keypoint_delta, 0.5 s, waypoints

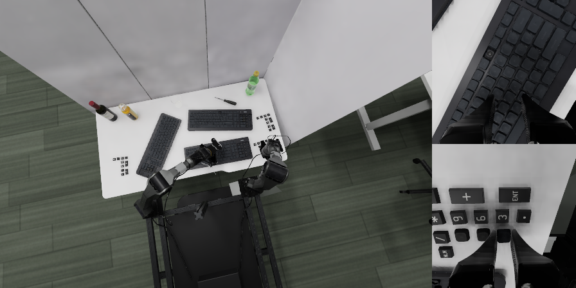R 303 1212 189, 1 100 -4, 31 -4 -95, 16. L -33 1176 186, 15 98 14, 65 0 -76, 32. Camera 1230, 0 98 21, 100 0 0

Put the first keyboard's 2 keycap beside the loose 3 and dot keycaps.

R498496497499500519508500491 L495487517511496518515496509
